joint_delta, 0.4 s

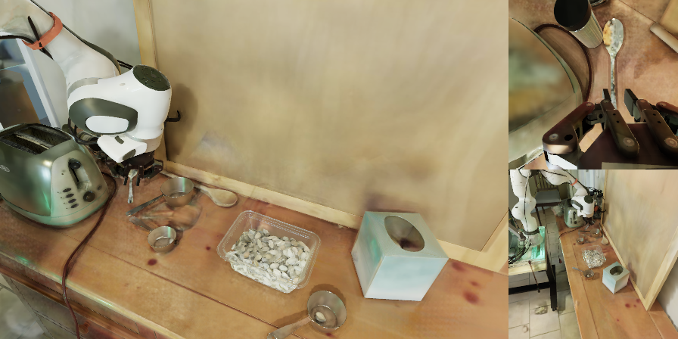R joints -22 8 11 -135 34 134 103, 498 -15 46, 6 45 -89, 65 -69 -30, 26. Camera 78 -567 528, 75 34 -57, 44 -90 4

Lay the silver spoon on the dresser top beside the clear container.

R505536519486571568444497
